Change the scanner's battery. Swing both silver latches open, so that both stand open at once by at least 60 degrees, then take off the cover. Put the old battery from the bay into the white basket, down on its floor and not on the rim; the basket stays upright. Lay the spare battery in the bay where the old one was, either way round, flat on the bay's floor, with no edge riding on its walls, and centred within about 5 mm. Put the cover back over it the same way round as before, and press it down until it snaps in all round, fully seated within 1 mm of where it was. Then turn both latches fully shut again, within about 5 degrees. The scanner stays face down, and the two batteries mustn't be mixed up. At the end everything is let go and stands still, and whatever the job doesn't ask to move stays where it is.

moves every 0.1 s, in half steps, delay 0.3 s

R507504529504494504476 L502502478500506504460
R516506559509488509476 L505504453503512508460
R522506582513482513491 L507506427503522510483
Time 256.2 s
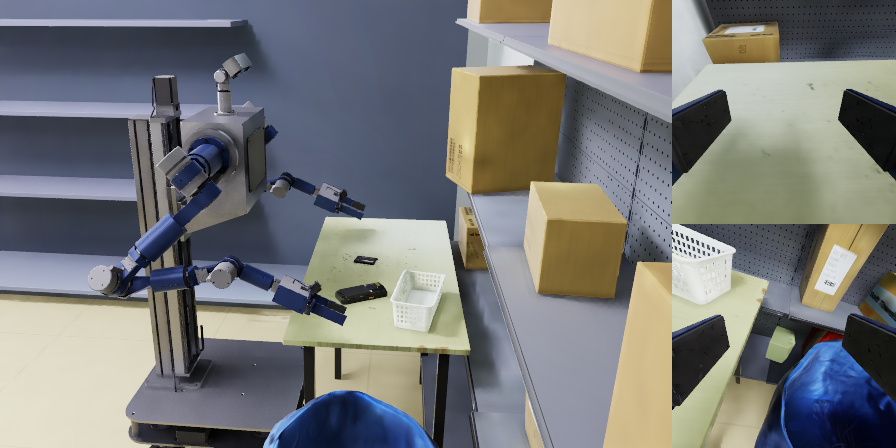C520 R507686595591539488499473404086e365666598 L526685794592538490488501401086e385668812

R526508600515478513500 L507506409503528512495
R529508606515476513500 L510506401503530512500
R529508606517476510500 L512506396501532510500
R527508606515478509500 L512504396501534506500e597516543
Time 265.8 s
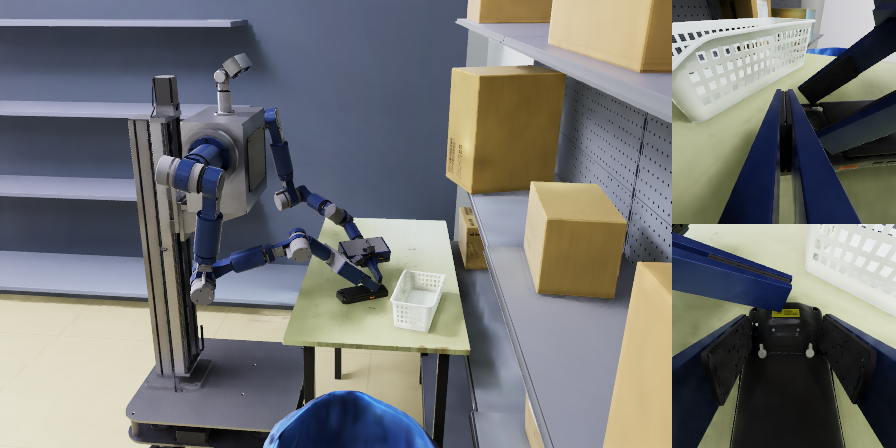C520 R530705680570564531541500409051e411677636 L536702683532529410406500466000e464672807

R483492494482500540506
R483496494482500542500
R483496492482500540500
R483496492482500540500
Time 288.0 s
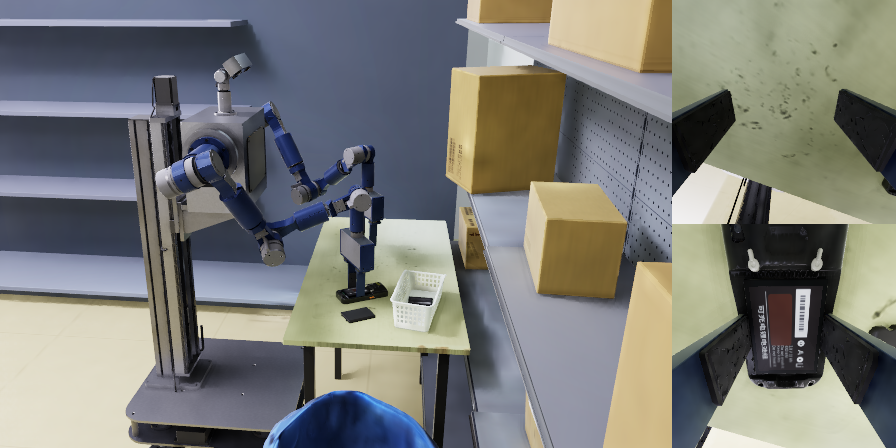C520 R517708675500600500539500408052e454655652 L528694744501600500541500409079e481657778

R500500500500500500514
R500500500500500500509
hold
hold
hold
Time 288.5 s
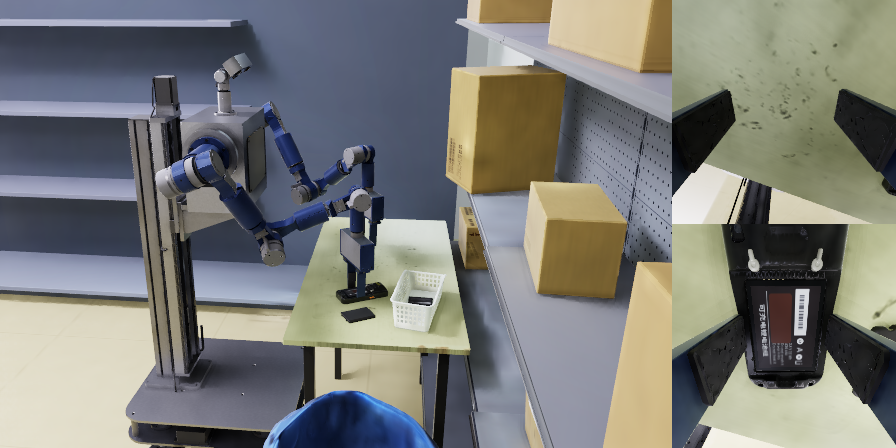C520 R517708675500600500539500408062e454655652 L528694744501600500541500409079e481657778

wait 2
R502494502
R506488503
R505464493
R502440484
R504458443500500500517
R507484407500498500517
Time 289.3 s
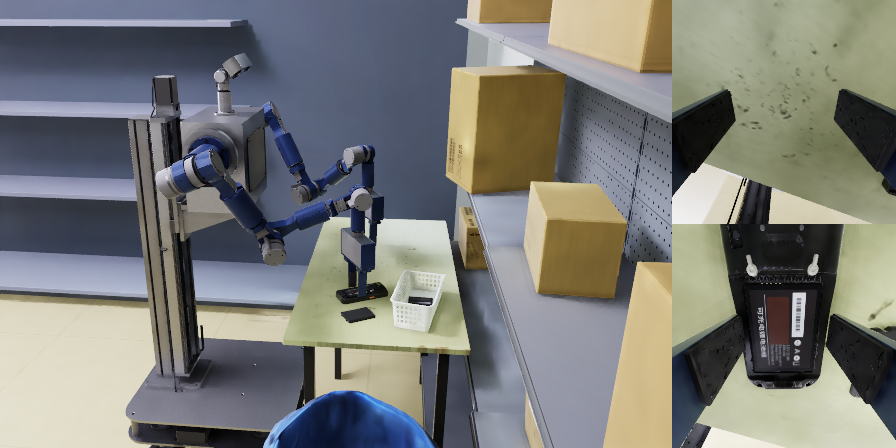C520 R517705674500600500539500408061e456655651 L528694744501600500541500409079e481657778

R508500397500500500505
R506504399
R504508423
R503514447
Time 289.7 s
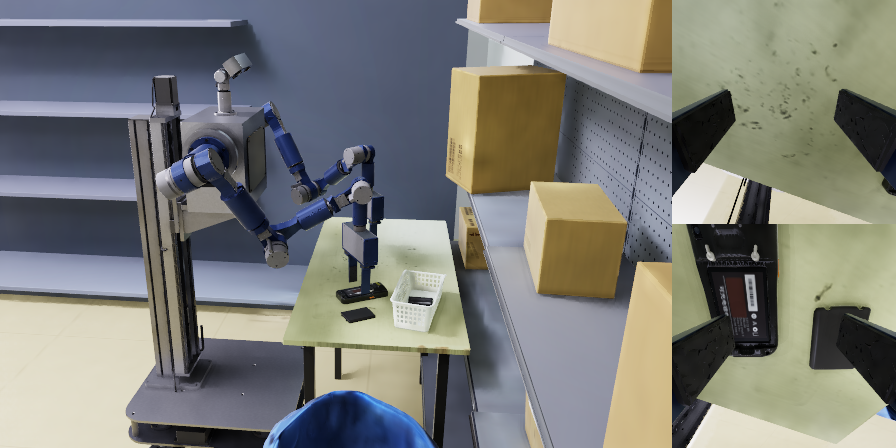C520 R519699658500600500540500408078e458656645 L528694744501600500541500409079e481657778

R501520472
R501526492
R500528496
R498528500
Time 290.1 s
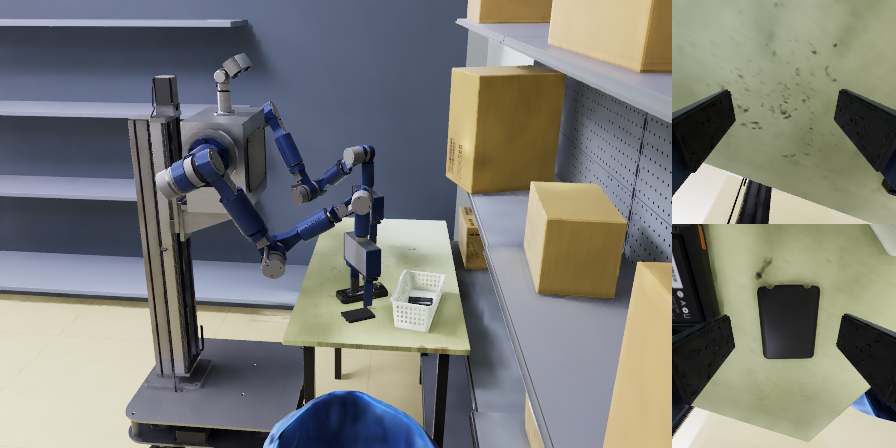C520 R519702646500600500539500408078e459659637 L528694744501600500541500409079e481657778

R500516500
R500504500
hold
hold
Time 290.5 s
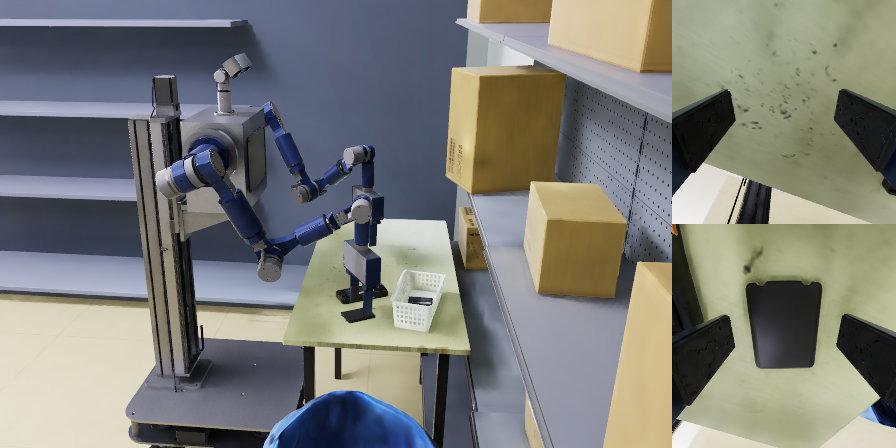C520 R519707645500600500540500408078e457661636 L528694744501600500541500409079e481657778

R500508500
R500514500
R500516500
R500516500498498500500
R500518500
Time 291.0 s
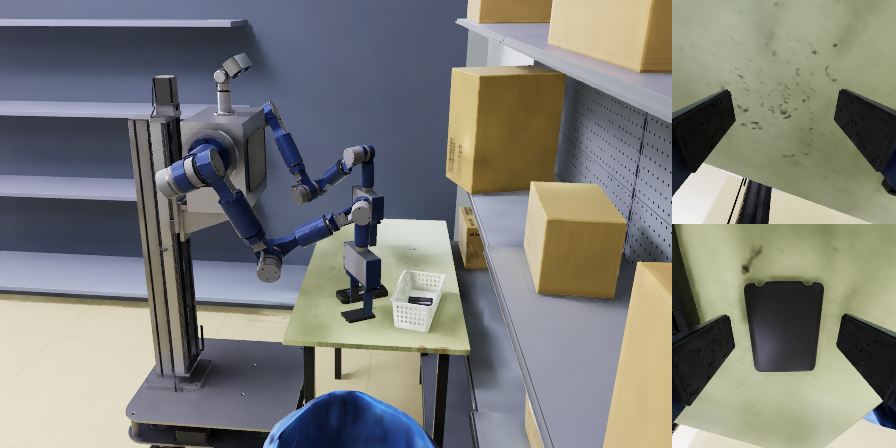C520 R519708645500600500540500408078e457661636 L528694744501600500541500409079e481657778

R500518500
R500508500
hold
hold
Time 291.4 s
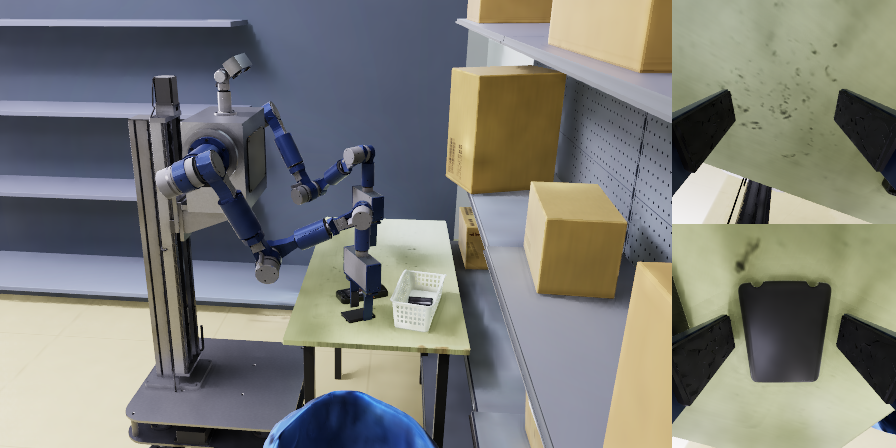C520 R519712645500600500541500409078e455662636 L528694744501600500541500409079e481657778

hold
R500500500500500500474
R500500500500500500474
R500500500500500500487
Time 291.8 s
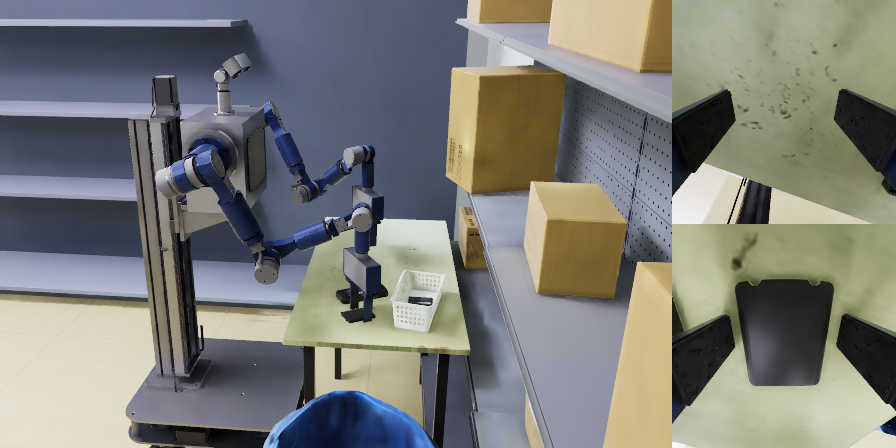C520 R519712645500600500541500409078e455663636 L528694744501600500541500409079e481657778

R500500500500500500487
R500500500500500500487
R500480500
R500458500
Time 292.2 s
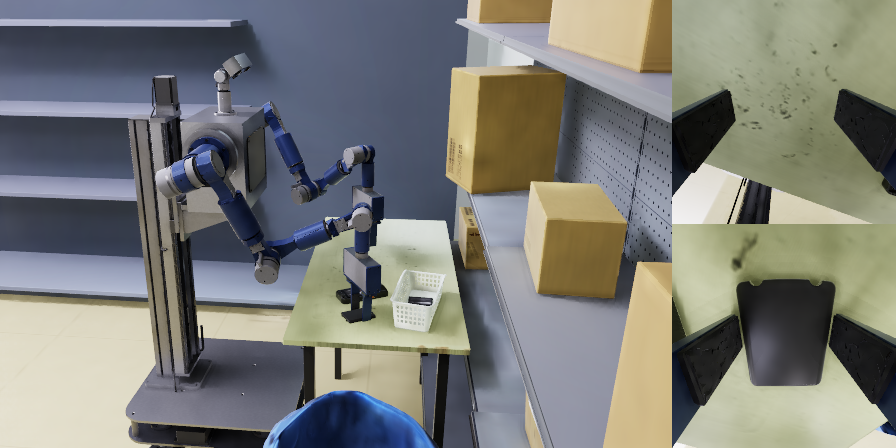C520 R519712645500600500541500409066e456662636 L528694744501600500541500409079e481657778

R502452500
R502452500
R500472500
R500494500
hold
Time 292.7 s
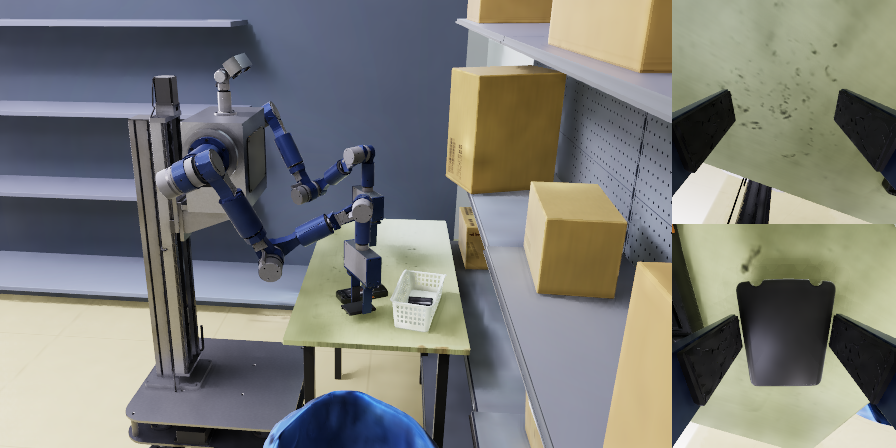C520 R520703645500600499540499408066e458660635 L528694744501600500541500409079e481657778

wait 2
R499498530
R500496558
R498494583
R500494599500502500490
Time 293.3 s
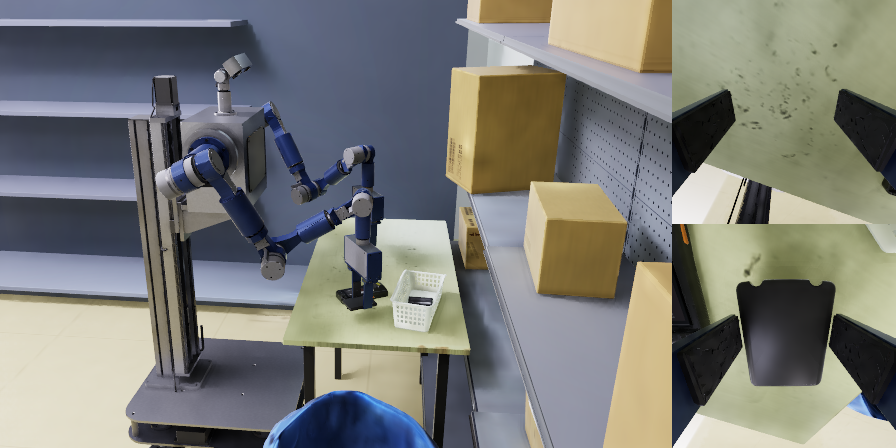C520 R519702646500600499540499408066e459659638 L528694744501600500541500409079e481657778

R499494591
R498494577
R499504548
R499514526
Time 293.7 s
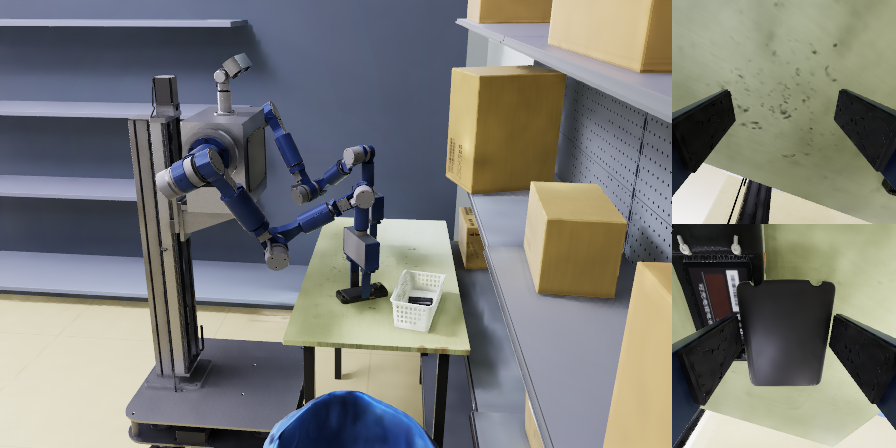C520 R519701665499600499540499408066e459655646 L528694744501600500541500409079e481657778

R497520514
R497522508
R498512504
hold
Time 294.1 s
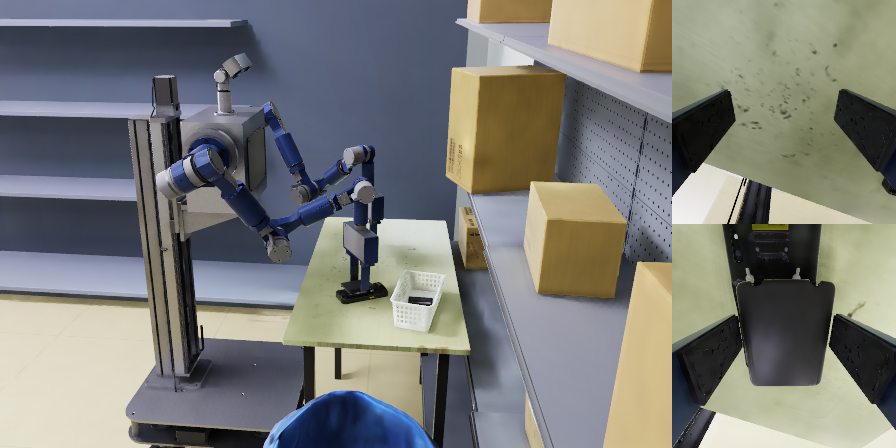C520 R519703673500600499540499408066e458653651 L528694744501600500541500409079e481657778

hold
hold
R498502502
R498504504
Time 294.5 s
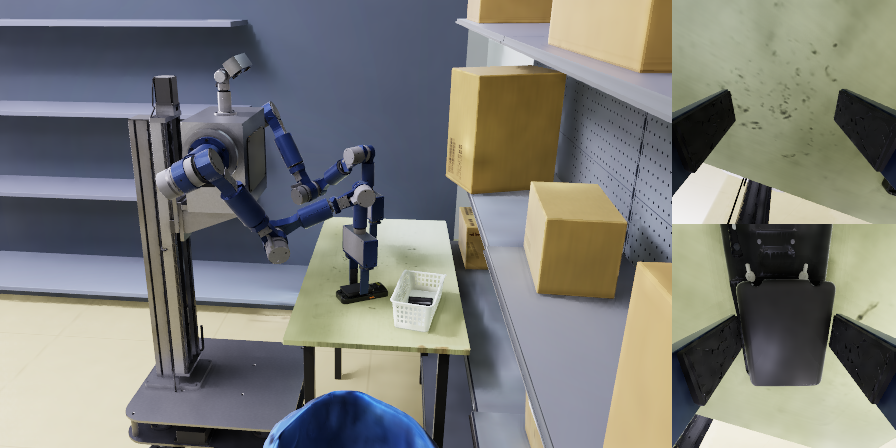C520 R519705674500600499540499408066e457653651 L528694744501600500541500409079e481657778

R499506506
R501506508
R500502504
hold
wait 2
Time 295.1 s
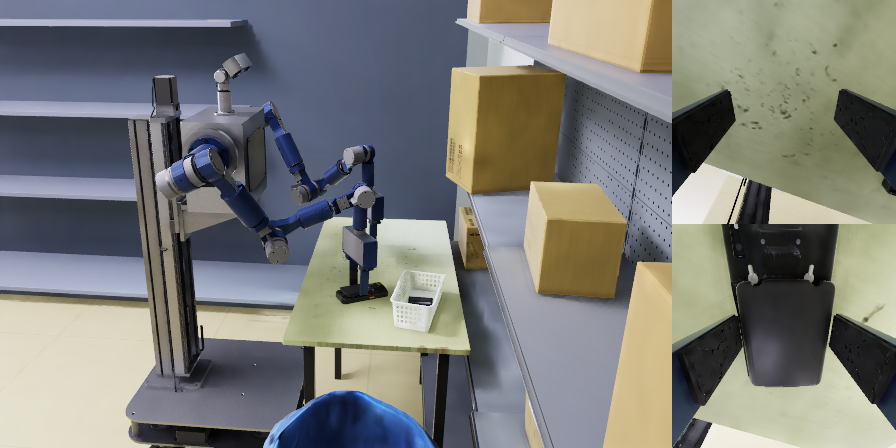C520 R519706675500600499540499408066e457653651 L528694744501600500541500409079e481657778

R498500502
R496502504
R498506502
R500506502
R500506500
R500506500
R498506500
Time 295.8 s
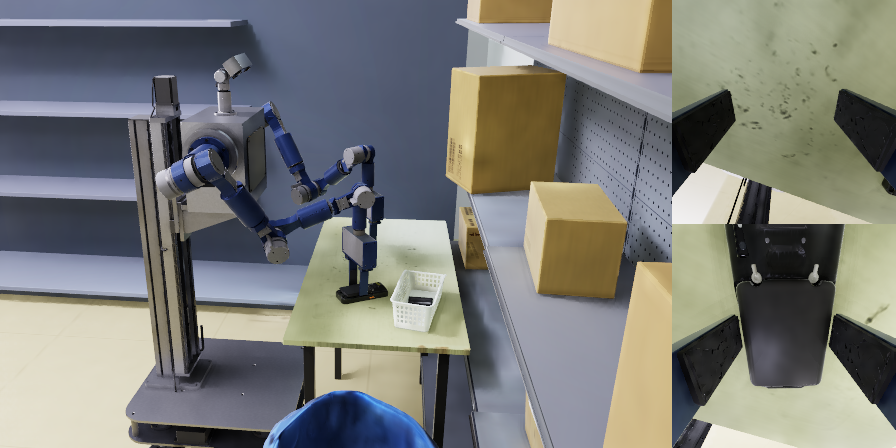C520 R518707675500600499540499408066e457654652 L528694744501600500541500409079e481657778

R498506498
R498504498
hold
hold
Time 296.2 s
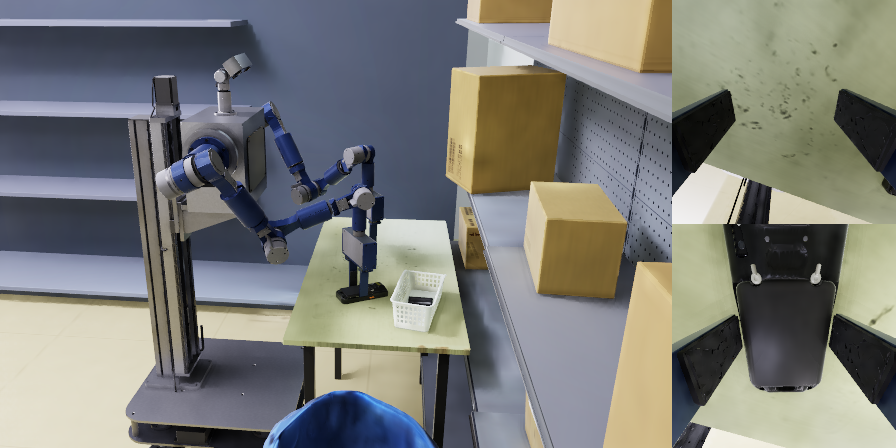C520 R518708675500600499540499408066e456654652 L528694744501600500541500409079e481657778

hold
R502498502502500500514
R502496502502500500511
R504480502507500487500
R506466503512500475500
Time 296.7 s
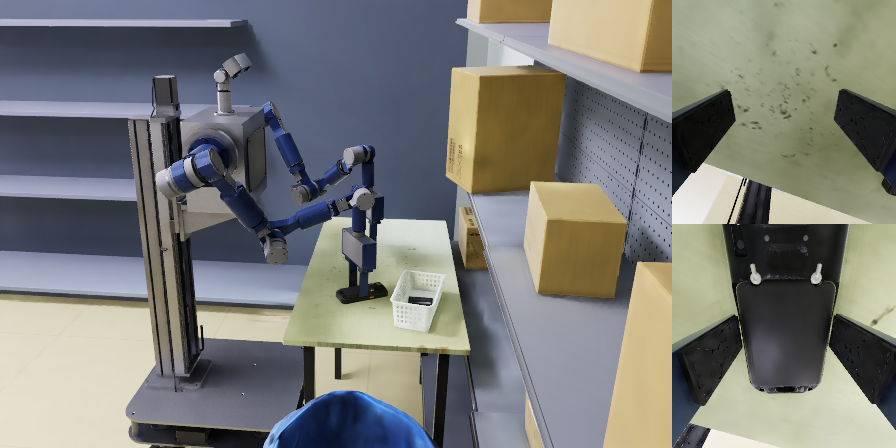C520 R518708676500600500540500408074e455655652 L528694744501600500541500409079e481657778

R517472508515500464473
R529480513518500458473
R534488515520500458490
R536494517520500456500
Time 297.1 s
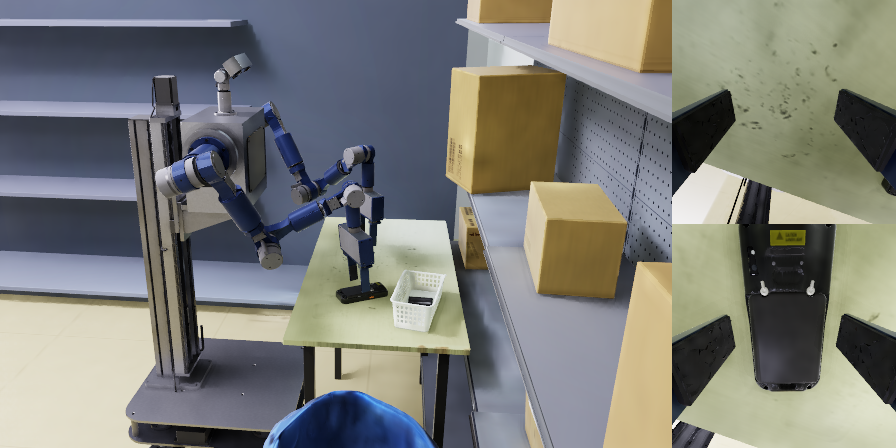C520 R521702677517598508539500408060e448660650 L528694744501600500541500409079e481657778

R529498513515500464500
R521502510510500475500
R511512505505500487500
R502520500504500496500
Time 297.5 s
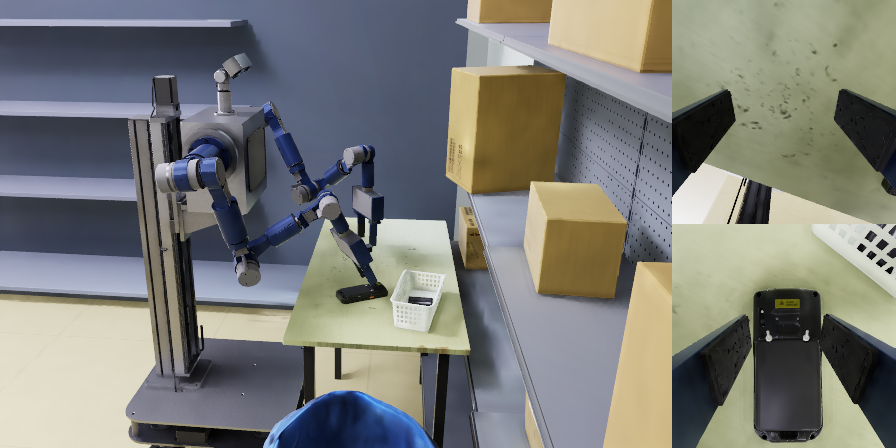C520 R528700680544588519540500408051e436669645 L528694744501600500541500409079e481657778

R500518500
R500512500
R500504500
hold
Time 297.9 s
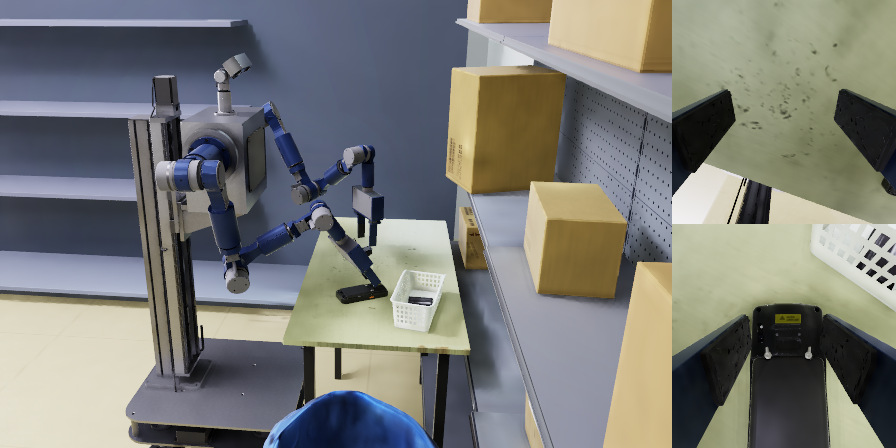C520 R530702681552582523540500408051e430672642 L528694744501600500541500409079e481657778

hold
hold
R502502498498500500463
R502504496498500500463
R500502498500500500486
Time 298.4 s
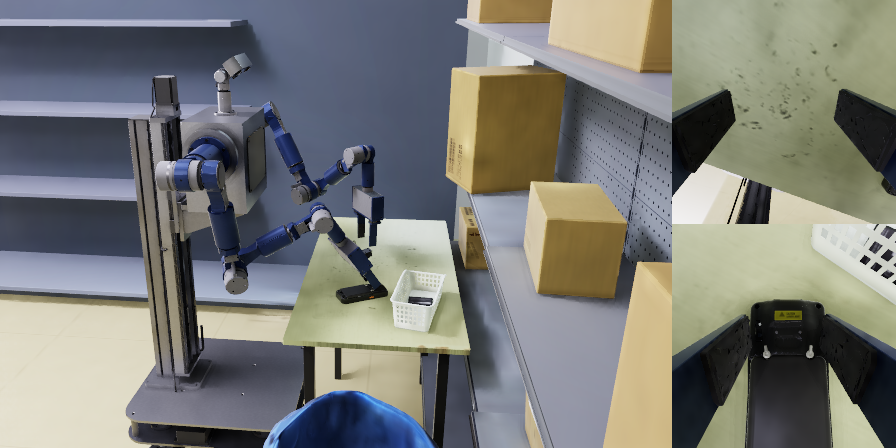C520 R530703681552582523540500408051e430673642 L528694744501600500541500409079e481657778

hold
R500504500
R500508500
R500508500
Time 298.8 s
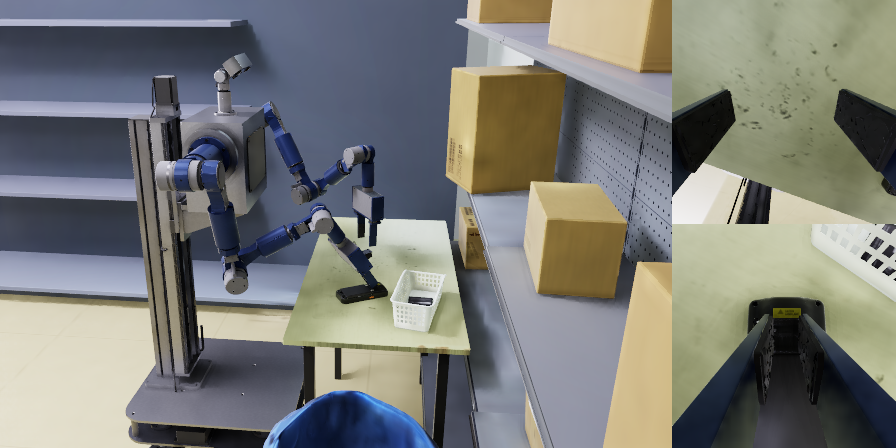C520 R530704681552582523540500408016e430673642 L528694744501600500541500409079e481657778

R500506500
hold
hold
R500500500500500500528
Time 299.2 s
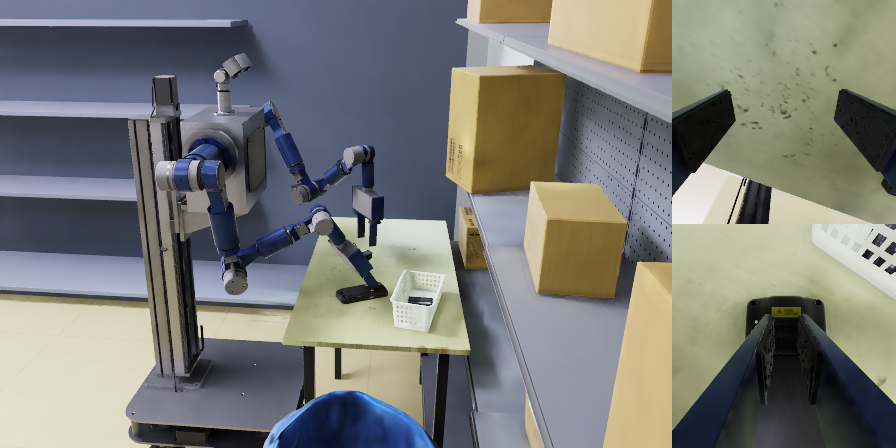C520 R530705681552582523540500408016e429673641 L528694744501600500541500409079e481657778

R500500500500500500529
R500502500500500500509
hold
hold
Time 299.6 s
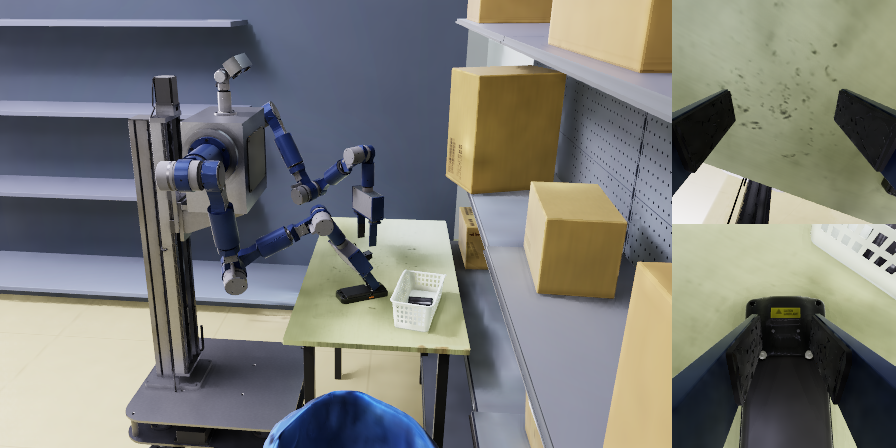C520 R530705681552582523540500408039e429673641 L528694744501600500541500409079e481657778

hold
R498500500
R498500498
R498500498500502500500
R496500498502504500500
R496500498500500500500
R498500500496494498500
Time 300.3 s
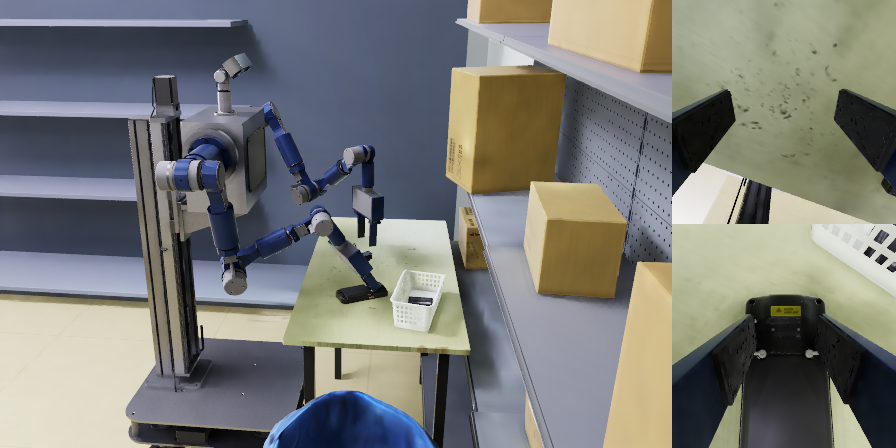C520 R530706681552582523540500408044e429673641 L528694744501600500541500409079e481657778

hold
hold
hold
hold
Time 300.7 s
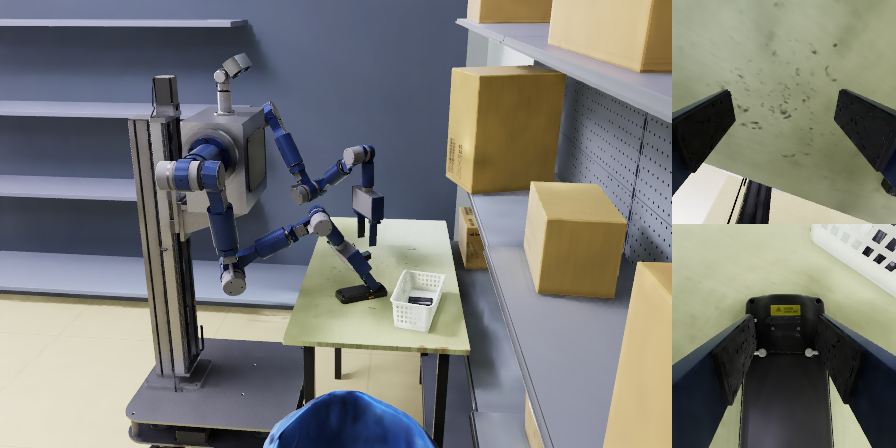C520 R530706681553582522540499408044e428673641 L528694744501600500541500409079e481657778

R502496502502502500500
R506492501
R500484500500502502514
R494476497500502502514
R492474497
R492474497
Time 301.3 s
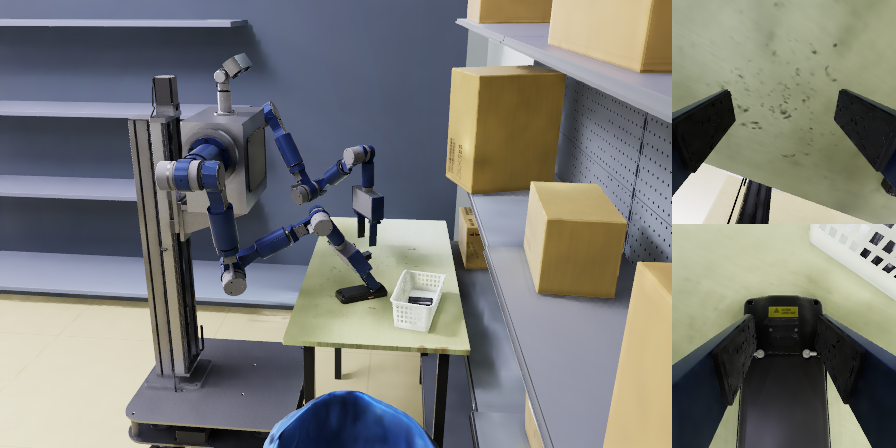C520 R530705680552583522540499408054e429673641 L528694744501600500541500409079e481657778

R496486498
hold
hold
hold
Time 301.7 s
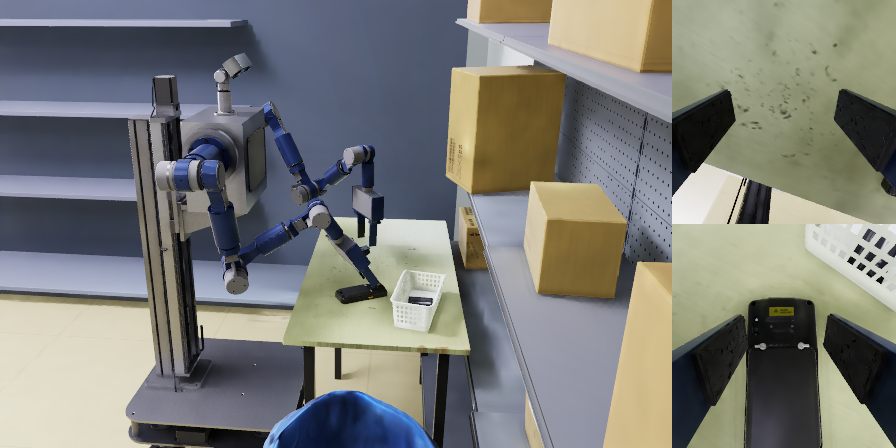C520 R528700679552582522539499408057e430672642 L528694744501600500541500409079e481657778

R501470494500500500523
R501444490498500502523
R507432467495498511506
R513426444494498517500
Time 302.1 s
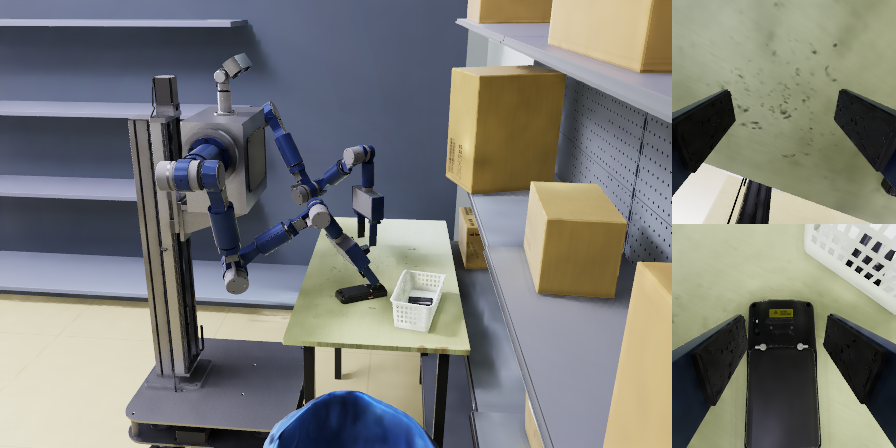C520 R528698679551583522539500408074e433671642 L528694744501600500541500409079e481657778

R511436447494500517500
R512448457493500515500
R508472477497500506500
R502492496
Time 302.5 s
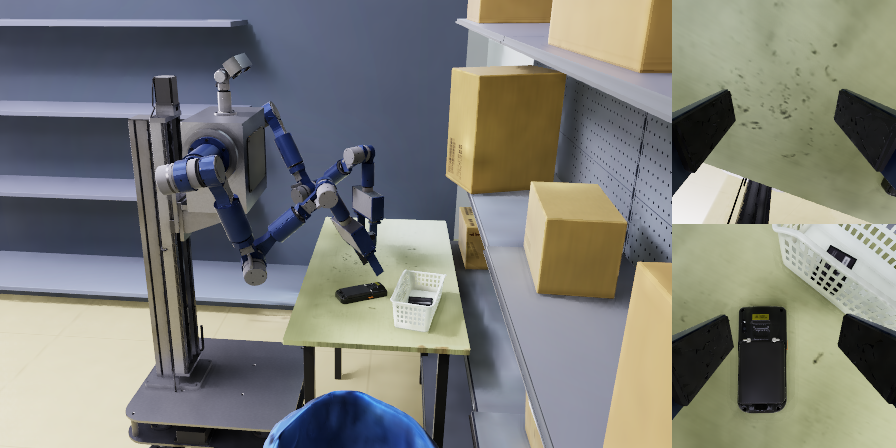C520 R530683669543588518540499408080e445665644 L528694744501600500541500409079e481657778

hold
hold
hold
hold
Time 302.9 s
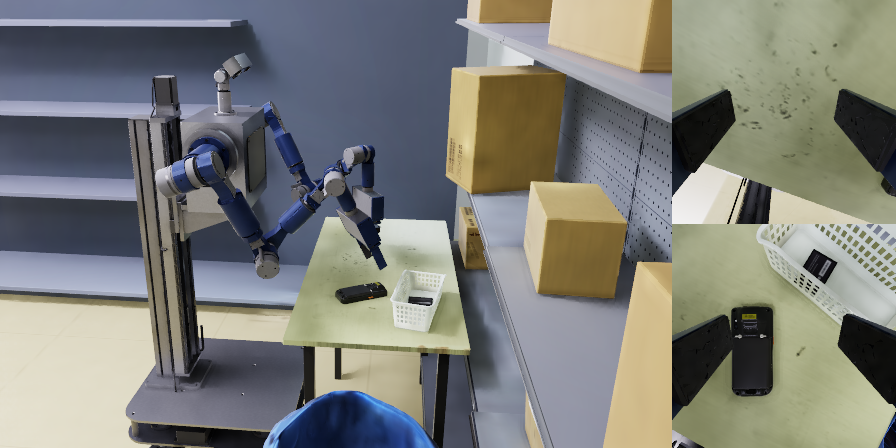C520 R531680666541590517539499408080e452661643 L528694744501600500541500409079e481657778

hold
hold
hold
hold
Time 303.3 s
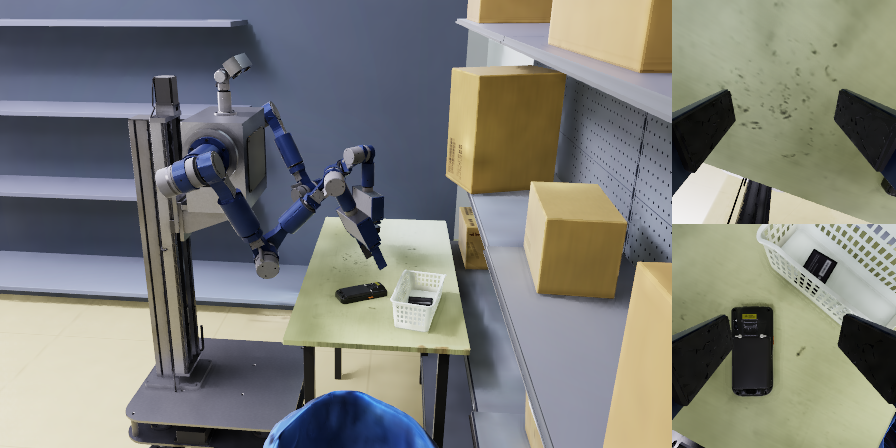C520 R531680666541590517539499408080e452661643 L528694744501600500541500409080e481657778

hold
hold
hold
hold
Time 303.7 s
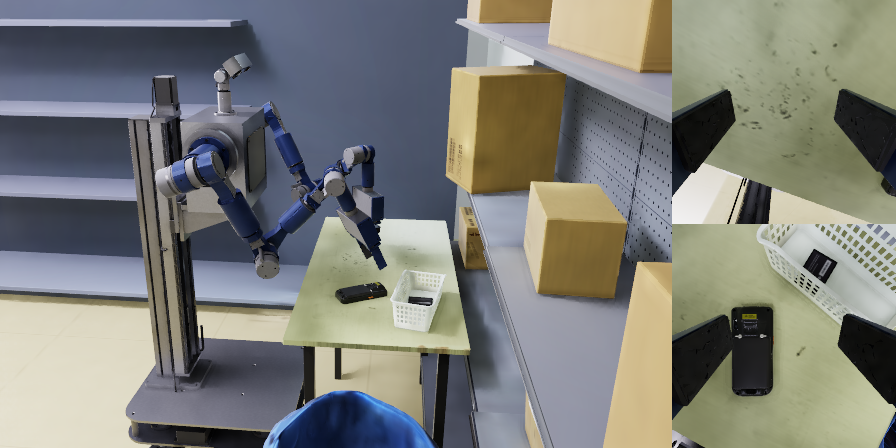C520 R531680666541590517539499408080e452661643 L528694744501600500541500409080e481657778

hold
hold
hold
hold
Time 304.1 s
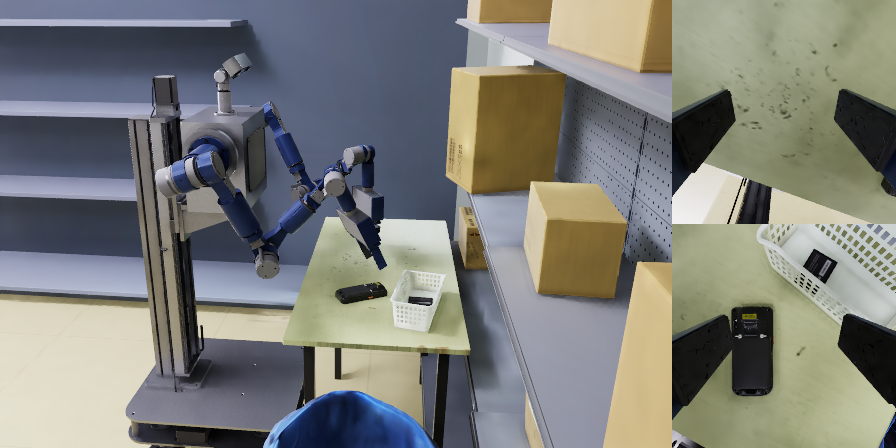C520 R531680666541590517539499408080e452661643 L528694744501600500541500409080e481657778

done
